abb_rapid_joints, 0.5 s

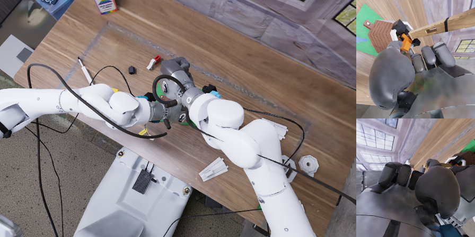R joints 14 -54 -59 -114 -70 48 10, 578 -10 326, 77 1 -64, -2 -100 -4, 12, tips -32 -156 233, -32 -175 235, -13 -152 139, 9 -147 136, 26 -157 126. L joints 9 37 59 -117 78 -34 -42, 541 -27 179, 66 25 -71, 36 -93 0, 25, tips -35 141 237, -34 174 236, -12 143 142, 9 141 144, 23 151 131. Camera 318 -134 956, 20 11 -97, 48 -88 0
T_ROB_R: MoveAbsJ [13.5,-53.7,-58.8,-113.9,-69.9,48.4,10.3], vmax, fine, tool0;
T_ROB_R: g_MoveTo 11.5;
T_ROB_R: Set_thumb [-32.0,-155.9,233.5];
T_ROB_R: Set_index [-31.6,-174.6,235.1];
T_ROB_R: Set_middle [-13.5,-151.8,139.1];
T_ROB_R: Set_ring [8.7,-147.2,136.1];
T_ROB_R: Set_little [26.3,-157.0,125.7];
T_ROB_L: MoveAbsJ [9.3,37.3,59.3,-116.9,78.1,-34.1,-42.0], vmax, fine, tool0;
T_ROB_L: g_MoveTo 25.1;
T_ROB_L: Set_thumb [-35.1,141.3,237.2];
T_ROB_L: Set_index [-34.3,173.9,236.5];
T_ROB_L: Set_middle [-11.8,143.5,142.3];
T_ROB_L: Set_ring [9.2,141.4,143.8];
T_ROB_L: Set_little [23.3,151.0,131.4];

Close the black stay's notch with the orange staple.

T_ROB_R: g_MoveTo 0.0;
T_ROB_R: Set_thumb [-32.1,-155.6,233.6];
T_ROB_R: Set_index [-31.5,-174.2,234.9];
T_ROB_L: MoveAbsJ [9.4,37.3,58.9,-119.3,76.5,-33.9,-44.7], vmax, fine, tool0;
T_ROB_L: g_MoveTo 27.5;
T_ROB_L: Set_thumb [-34.9,141.8,237.0];
T_ROB_L: Set_index [-34.2,173.5,236.3];
